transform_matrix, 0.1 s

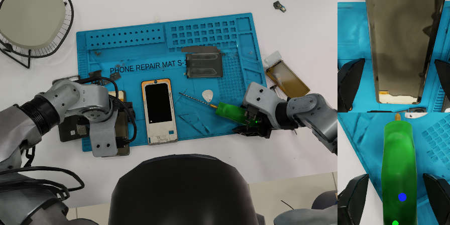R 212 -155 22, 9 61 -79, 85 -46 -26, 59. L 225 145 16, -8 -1 -100, -1 100 -1, 81. Camera 110 20 730, 18 -1 -98, -7 -100 0
right matrix: 0.523 0.847 0.094 0.212 0.642 -0.464 0.610 -0.155 0.561 -0.258 -0.787 0.022; gripper: 0.059
left matrix: -0.997 -0.009 -0.077 0.225 -0.009 1.000 -0.011 0.145 0.077 -0.010 -0.997 0.016; gripper: 0.081

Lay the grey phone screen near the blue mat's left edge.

right matrix: 0.522 0.847 0.096 0.212 0.641 -0.464 0.611 -0.155 0.562 -0.258 -0.786 0.022; gripper: 0.060
left gripper: 0.082
